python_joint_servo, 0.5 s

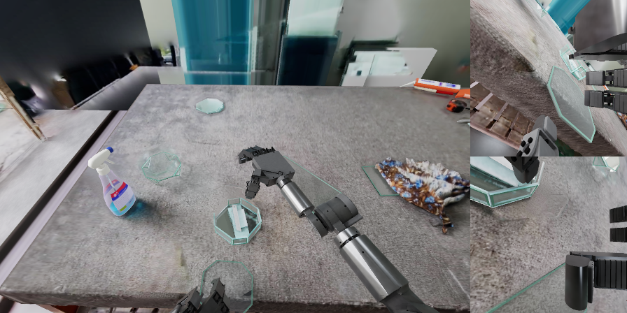R joints -81 116 -107 71 135 -4 27, 577 -56 91, 10 37 -92, -99 12 -5, 122, tips -60 -29 152, -101 -167 146, -77 -188 143, -6 -90 65. L joints -50 -103 -96 68 -115 -99 11, 202 75 22, 53 -24 -81, 70 -42 58, 59, tips -59 77 133, -67 142 127, -46 168 130, -11 105 32. Torso joints 55. Base. Camera 58 1 696, 73 0 -69, 0 -100 -1
right.servo_j([-1.406, 2.016, -1.863, 1.238, 2.364, -0.065, 0.478])
right.gripper.move(0.122)
right.move_thumb(-0.060, -0.029, 0.152)
right.move_index(-0.101, -0.167, 0.146)
right.move_middle(-0.077, -0.188, 0.143)
right.move_ring(-0.006, -0.090, 0.065)
left.servo_j([-0.872, -1.790, -1.673, 1.183, -2.010, -1.722, 0.187])
left.gripper.move(0.059)
left.move_thumb(-0.059, 0.077, 0.133)
left.move_index(-0.067, 0.142, 0.127)
left.move_middle(-0.046, 0.168, 0.130)
left.move_ring(-0.011, 0.105, 0.032)
torso.move(0.055)
base.move(0.000, 0.000, 0.000)

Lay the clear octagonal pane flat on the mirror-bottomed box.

right.servo_j([-1.385, 2.037, -1.820, 1.206, 2.347, -0.082, 0.471])
right.gripper.move(0.124)
right.move_index(-0.100, -0.166, 0.147)
right.move_middle(-0.077, -0.187, 0.143)
left.servo_j([-0.888, -1.787, -1.672, 1.146, -2.010, -1.733, 0.213])
left.gripper.move(0.062)
left.move_thumb(-0.059, 0.076, 0.134)
